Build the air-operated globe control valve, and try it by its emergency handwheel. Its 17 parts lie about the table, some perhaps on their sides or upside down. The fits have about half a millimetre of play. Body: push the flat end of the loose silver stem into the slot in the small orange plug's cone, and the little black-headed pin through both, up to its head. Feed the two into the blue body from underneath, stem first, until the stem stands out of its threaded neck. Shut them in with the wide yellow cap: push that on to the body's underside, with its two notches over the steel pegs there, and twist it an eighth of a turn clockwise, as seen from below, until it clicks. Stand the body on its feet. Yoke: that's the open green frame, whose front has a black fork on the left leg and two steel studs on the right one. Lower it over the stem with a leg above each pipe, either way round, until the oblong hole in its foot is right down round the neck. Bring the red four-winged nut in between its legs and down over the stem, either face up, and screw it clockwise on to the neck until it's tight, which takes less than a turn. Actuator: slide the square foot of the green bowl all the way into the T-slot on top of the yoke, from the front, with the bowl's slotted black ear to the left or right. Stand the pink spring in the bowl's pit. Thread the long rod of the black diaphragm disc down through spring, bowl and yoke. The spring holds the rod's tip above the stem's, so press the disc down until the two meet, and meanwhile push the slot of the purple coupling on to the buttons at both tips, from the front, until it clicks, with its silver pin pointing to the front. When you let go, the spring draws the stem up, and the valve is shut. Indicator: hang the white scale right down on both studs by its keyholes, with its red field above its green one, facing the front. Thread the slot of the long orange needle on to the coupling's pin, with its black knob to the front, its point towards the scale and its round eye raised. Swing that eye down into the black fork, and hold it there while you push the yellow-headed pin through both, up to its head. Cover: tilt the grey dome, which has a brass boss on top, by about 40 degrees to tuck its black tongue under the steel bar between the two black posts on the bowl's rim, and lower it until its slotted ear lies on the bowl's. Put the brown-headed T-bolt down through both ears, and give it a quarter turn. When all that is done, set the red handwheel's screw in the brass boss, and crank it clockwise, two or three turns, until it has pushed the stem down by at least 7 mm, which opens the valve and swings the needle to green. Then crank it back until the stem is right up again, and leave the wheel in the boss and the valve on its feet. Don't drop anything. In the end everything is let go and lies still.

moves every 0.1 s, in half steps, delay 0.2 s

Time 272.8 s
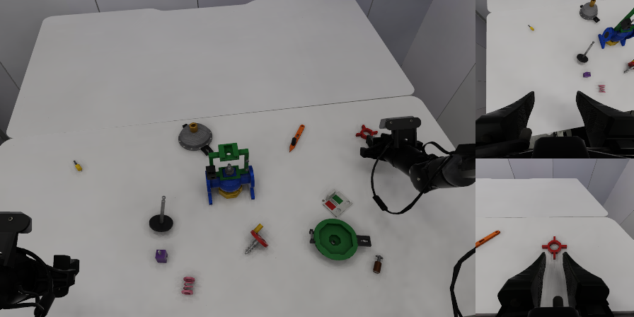C553 R589663392489551586599500513025 L426630296501587550600499500072

R494506517
R492504517
R494504519
R492506519
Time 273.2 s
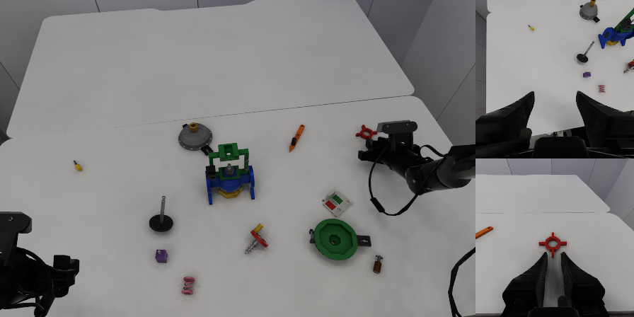C553 R590667394490551586599500512021 L426630296501587550600499500072

R490500515
R491496511
R491494507
R491494507
